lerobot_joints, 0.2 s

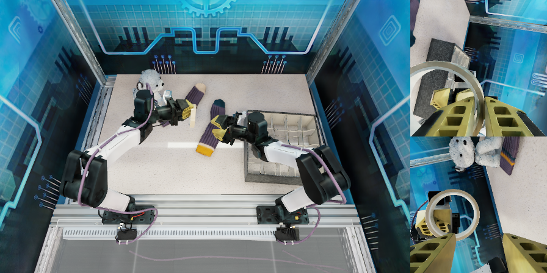R joints 25 86 35 36 -38 91, 312 -35 187, 40 89 -20, -26 -10 -96, 48. L joints -19 84 51 17 46 -86, 351 56 259, 40 -90 -20, 20 -13 97, 9. Camera -174 3 956, 50 0 -87, 0 -100 0
{"right_j1.pos": 25.4, "right_j2.pos": 85.5, "right_j3.pos": 34.8, "right_j4.pos": 35.7, "right_j5.pos": -38.2, "right_j6.pos": 90.7, "right_grip.pos": 52, "left_j1.pos": -19.3, "left_j2.pos": 83.7, "left_j3.pos": 51.2, "left_j4.pos": 16.6, "left_j5.pos": 46.2, "left_j6.pos": -85.5, "left_grip.pos": 10}

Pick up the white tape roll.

{"right_j1.pos": 27.4, "right_j2.pos": 89.2, "right_j3.pos": 33.9, "right_j4.pos": 50.7, "right_j5.pos": -36.0, "right_j6.pos": 96.0, "right_grip.pos": 52, "left_j1.pos": -22.6, "left_j2.pos": 85.4, "left_j3.pos": 50.6, "left_j4.pos": 31.4, "left_j5.pos": 42.6, "left_j6.pos": -95.5, "left_grip.pos": 0}
